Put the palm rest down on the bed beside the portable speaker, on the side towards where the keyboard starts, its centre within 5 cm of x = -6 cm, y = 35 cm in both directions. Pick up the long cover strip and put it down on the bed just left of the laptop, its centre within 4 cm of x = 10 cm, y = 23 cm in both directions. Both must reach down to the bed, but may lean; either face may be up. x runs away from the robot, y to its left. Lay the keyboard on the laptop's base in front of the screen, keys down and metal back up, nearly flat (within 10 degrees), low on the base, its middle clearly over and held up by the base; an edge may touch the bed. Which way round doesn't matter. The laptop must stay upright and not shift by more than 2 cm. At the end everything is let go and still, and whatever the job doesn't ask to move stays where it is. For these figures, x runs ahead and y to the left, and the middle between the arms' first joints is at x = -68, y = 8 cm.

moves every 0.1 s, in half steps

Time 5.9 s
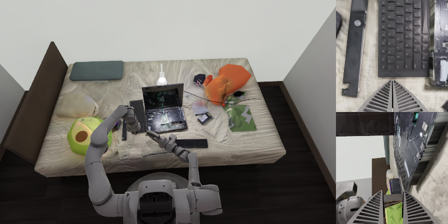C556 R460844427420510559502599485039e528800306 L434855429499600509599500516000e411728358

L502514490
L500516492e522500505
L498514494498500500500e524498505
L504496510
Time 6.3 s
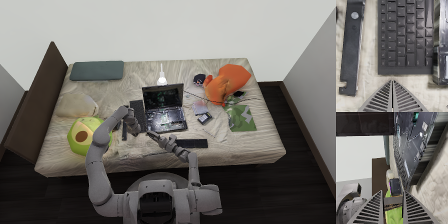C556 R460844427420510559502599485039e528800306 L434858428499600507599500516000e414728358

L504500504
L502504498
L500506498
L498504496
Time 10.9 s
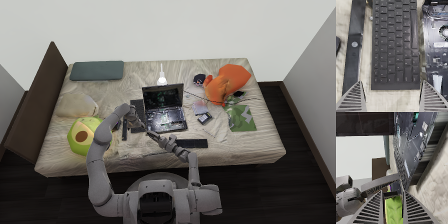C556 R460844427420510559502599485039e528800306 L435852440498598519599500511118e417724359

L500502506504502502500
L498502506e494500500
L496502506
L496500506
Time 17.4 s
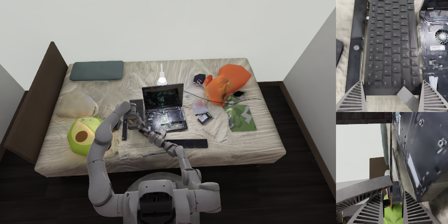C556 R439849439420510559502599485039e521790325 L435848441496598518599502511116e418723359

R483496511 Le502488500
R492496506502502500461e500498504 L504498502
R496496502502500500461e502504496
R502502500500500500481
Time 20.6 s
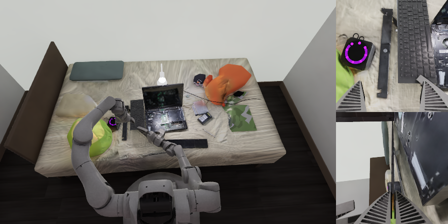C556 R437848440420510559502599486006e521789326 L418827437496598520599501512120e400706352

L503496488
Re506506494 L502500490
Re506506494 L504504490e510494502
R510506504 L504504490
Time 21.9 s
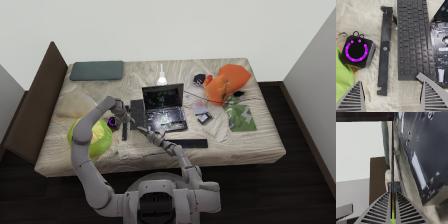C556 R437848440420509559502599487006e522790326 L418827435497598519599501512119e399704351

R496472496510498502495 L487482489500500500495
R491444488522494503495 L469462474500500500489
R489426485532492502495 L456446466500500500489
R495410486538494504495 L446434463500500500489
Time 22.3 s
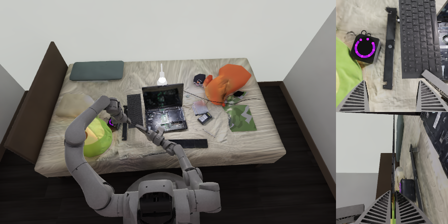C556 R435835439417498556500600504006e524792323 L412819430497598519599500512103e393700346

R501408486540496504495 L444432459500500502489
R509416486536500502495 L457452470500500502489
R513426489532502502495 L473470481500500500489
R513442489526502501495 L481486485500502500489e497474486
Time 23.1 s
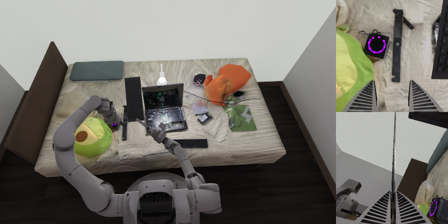C556 R441806436420472553499589545006e528798314 L405811425498598520599500511067e388693339

R529438487528510499495 L494512506500500502492
R525448487524508499495 L496514504
R529450487524510499495 L496514504502502502500
R535444488528512499495 L496514506
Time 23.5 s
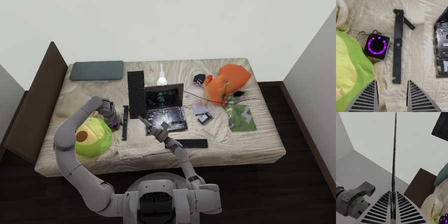C556 R447794434424463553503580560006e530800310 L405813426497598521599500511062e388693340

R531452489524510499495 L498512506e508498504
R535456490524512497495 L498514506e510498506
R543448490528516497495e497506478 L498510510
R538458492522514497495e495504482 L498508508
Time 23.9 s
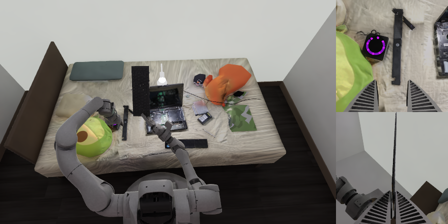C556 R454784432428455552510568573006e531801306 L406816426498598521599500510062e389694341

R537458490522514497495 L496512506
R545452488528518495495 L496514508502502502500
R538462494520514497495 L498512508
R540466494520516495495 L500512506
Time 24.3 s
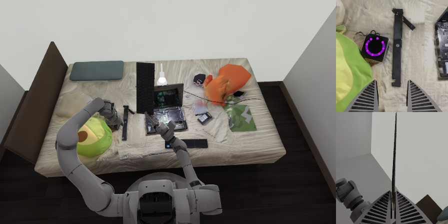C556 R461776430432448552520555581006e531802303 L406818427497598521600500510062e389695342

R550460492526520491495 L500516508502500500500
R540472496520516495495 L496512506
R540474496518516493495 L496512504
R550468496524522491495 L498516506
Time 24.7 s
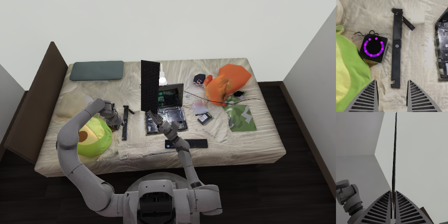C556 R469769430436444552532541585006e532802302 L406820428498598522599500510062e390696342

R564462497529528487495 L498518510502502502500
R562466497529528487495 L498518510
R562472501527528485495 L500518508
R560476503525528483495 L500518508502502500500
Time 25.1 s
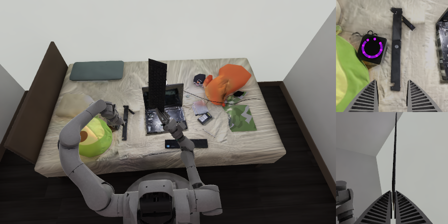C556 R481762430440439552551520583006e534803301 L406824430498597523600500509062e390698344

R560480505523530483495 L498518510e496514502
R560480505525530483495 L498520508502500502500
R558486509523530481495 L494524504
R557490513521530479495 L494522506502500502500
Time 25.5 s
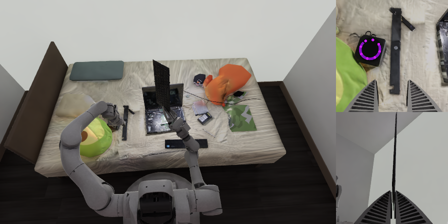C556 R492759431443438554569500572006e536803303 L407827431498597524600500509062e390700345

R555492515521528479495 L498518508
R553494515521528477495 L500518508502502500500
R551498519519528477495 L498518508
R551502521517528475495 L498520508
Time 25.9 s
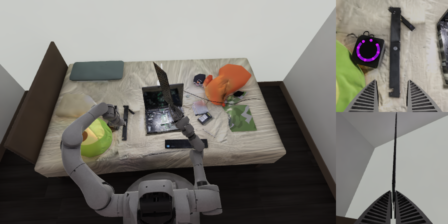C556 R502759434444440557580479556006e538802306 L407830433498597525600499508062e391702346

R549508522517528473495 L498518510502500502500
R547510522517528473495e509492528 L500518510
R543516526515526473495 L500518508504502502500
R541518528513524473495 L500518508
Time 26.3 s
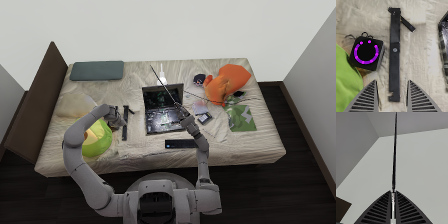C556 R511763439443445561582457538006e541800311 L408833434498596527600500508062e392704347

R537524530513524471495 L500520506
R539528530514524469495 L498520508
R534534532512522469495 L498518508502502500500
R534538532510520468495 L498518508
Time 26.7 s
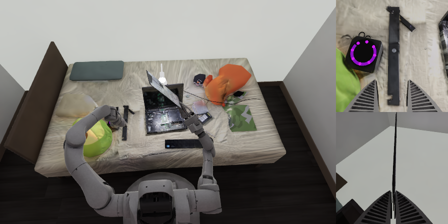C556 R517770445441453566574437521006e545798318 L408837435499596528600499507062e393706348

R530544534510520466495 L498520508
R530548534508518466495 L498520510
R526552531508516466495 L500518508502502502500
R526556531506516464495e542490510 L498518508e496516502
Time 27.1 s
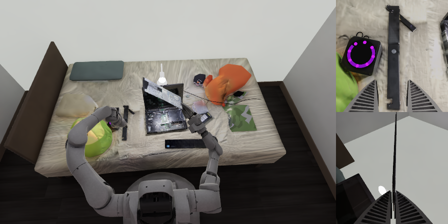C556 R521782451439464571558419509006e549795323 L409840437499596529600499506062e394708349

R519532519503510478495e536498496 L498512504
R521542519501508478495 L492518498500500502500
R521562523501510470495 L492518500
R517550521501508476495 L494512504
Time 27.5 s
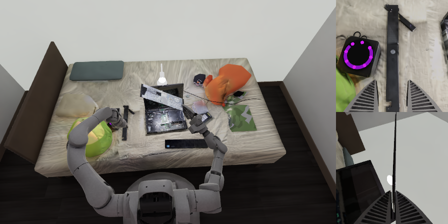C556 R524791455438474574543410505006e555794323 L409842438499596529600499506062e394711349

R519546519503508478495 L496512506
R517560521501508472495e532496494 L498514506502500502500
R519552519501508474495e530498491 L498512504
R527556517501508474495 L498514504
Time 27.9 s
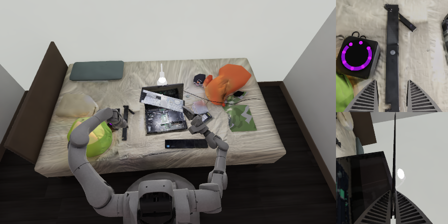C556 R526802458437484576527404502006e559793323 L409844439498596530600500507062e394712350

R521566515501506470495 L498518506502502502500
R517560515499504474495 L498516506
R519554515501504474495 L498518504
R517562513501504472495 L496522504
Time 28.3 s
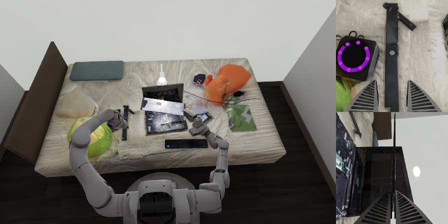C556 R528815460436497577508400502006e562792324 L409847440499595530600500506062e395714351

R519558511501504474495 L496522504
R518548509501502478495 L496518502
R514540507501502480495 L496514500
R514532507501502484495 L494512500
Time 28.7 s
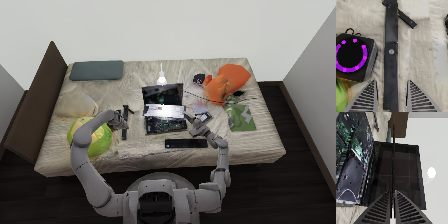C556 R530825461437506577493400502006e564792324 L410850440499595530600500506062e396716352

R510528504501502486495 L494510502
R508526502501502488495 L494510502
R508516504502500492495 L494508500
R506516502500500494495 L494504500
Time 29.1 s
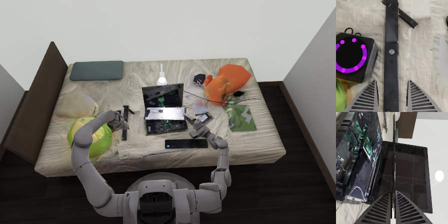C556 R530830461437510577486401502006e564792324 L410851440499595530600500506062e397716352

R510508506500502494495 L494504500
R508508504500502494495 L494504500
R506510502 L494502500
R506514502500500494495
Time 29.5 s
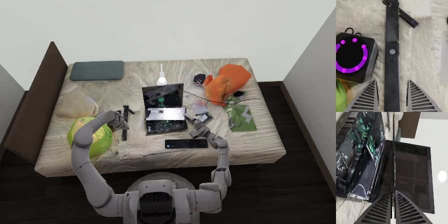C556 R531832461438513577483401503006e564791324 L409852440498595530600500506062e397717352

R506514502502500494495
R508504504
R506500504
R504498504
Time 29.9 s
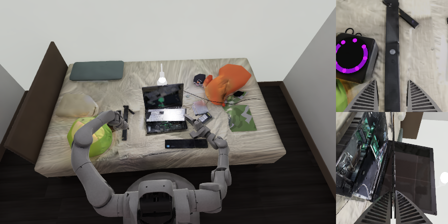C556 R531833461438513577482402502006e564791324 L409852440498595531600500506062e397717352

R504498504
hold
Re506502492
Re506502492
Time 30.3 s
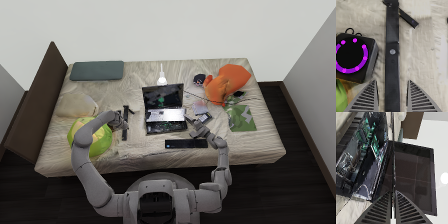C556 R531834461438513577481402502006e565791324 L409852440498595531600500506062e397717352

R506496502
R502496502
hold
hold
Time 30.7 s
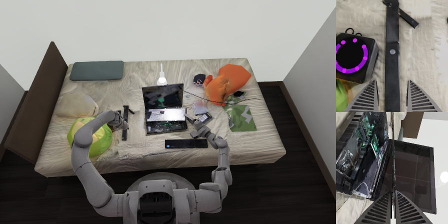C556 R532833461438513578481402502006e565791324 L409852440498595531600500506062e397717352

hold
hold
hold
hold
R500506500
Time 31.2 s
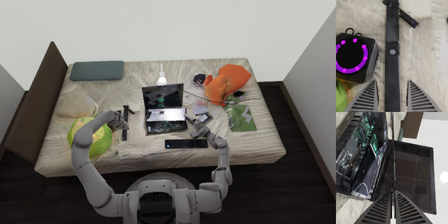C556 R532833461438513577481402502006e565791324 L409852440498595531600500506062e397717352

R500514500
R500524500
R500530500
R500528502
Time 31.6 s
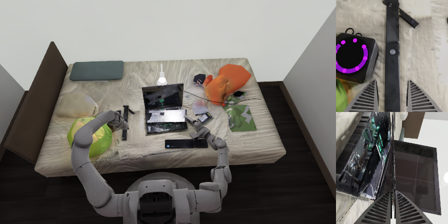C556 R532838461438513577481402502006e564790327 L409852440498595531600500506062e397717352

R500524502
R498518502498502500519
R498516502496502500519
R500524500490502500520
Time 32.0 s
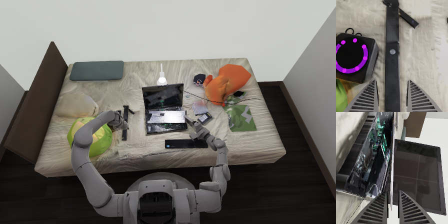C556 R533842462439515578481402504023e563789329 L409852440498595531600500506062e397717352

R502532498482502497507
R502530496474502499500
R500534492470502499500
R501530484476500499500
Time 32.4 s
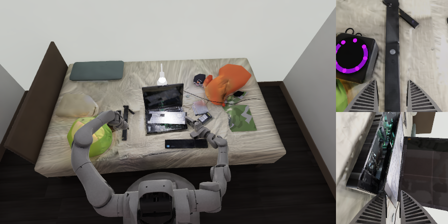C556 R535848462442529576479404521028e564789328 L409852440498595531600500506062e397717352

R503522480482500499500
R511516475490500500500
R514510469
R518510465
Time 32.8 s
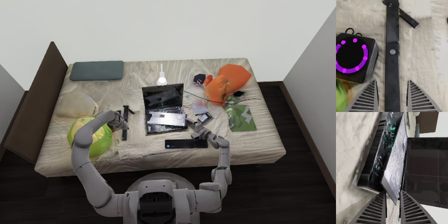C556 R537850458442533574479406526028e565790325 L409852440498595531600500506062e397717352

R520508467
R522506463
R526504457
R535494450498498500512
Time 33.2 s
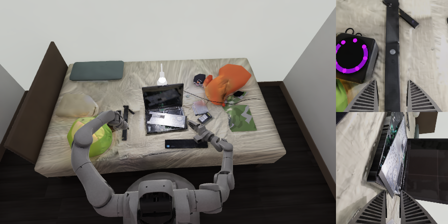C556 R542848452442533575480406526030e569792319 L409852440498595531600500506062e397717352

R543482446496498500512
R530490461498498498507
R538476462
R554450455
